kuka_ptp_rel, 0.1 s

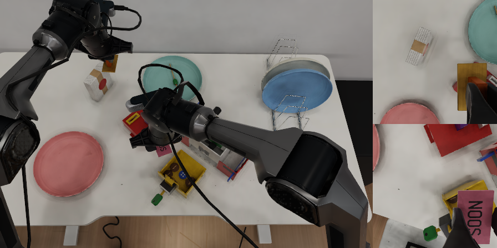R joints 53 120 -93 -7 57 36, 285 48 177, 13 7 -99, 35 -94 -2, 35. L joints -17 118 -109 6 65 -15, 482 182 259, 31 -1 -95, -5 -100 0, 10. Camera -2 1 854, 44 -2 -90, -1 -100 2

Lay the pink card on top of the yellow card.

R: PTP_REL {A1 -1.04, A2 -0.74, A3 0.85, A4 -0.58, A5 0.12, A6 3.15}
R: GRIP(29.9)
L: GRIP(0.0)
